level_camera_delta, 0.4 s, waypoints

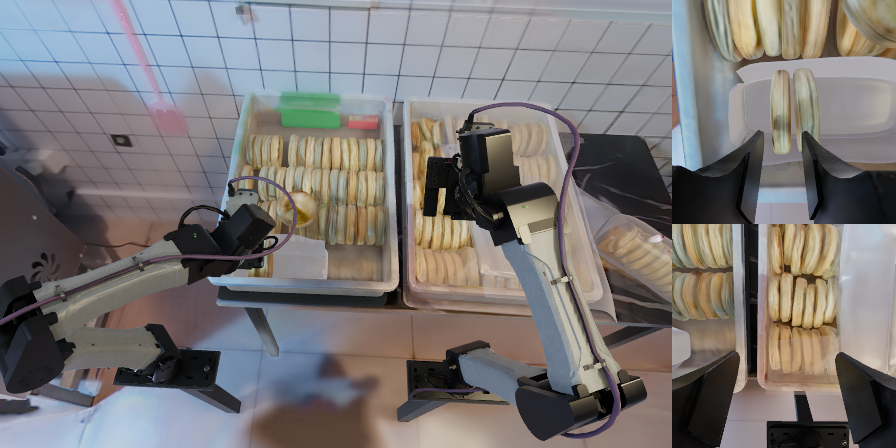R 229 624 416, 4 71 71, 100 -1 -5, 83. L -176 797 396, 4 76 65, 100 0 -5, 33. Camera 922, 1 86 51, 100 -2 0

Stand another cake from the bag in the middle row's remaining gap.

R502500495498499501501 L498501503502498501499
